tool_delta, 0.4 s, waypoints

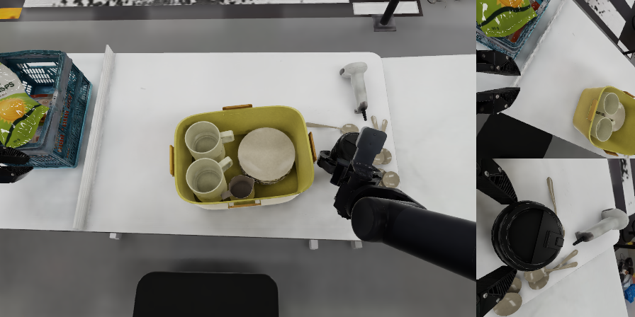R 258 810 290, 23 79 57, 93 0 -37, 97. L -499 603 217, 44 87 24, 47 1 -88, 20. Camera 845, -5 94 35, 100 5 0

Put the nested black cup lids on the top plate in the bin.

R519500519500500500498 L500500500500500500499
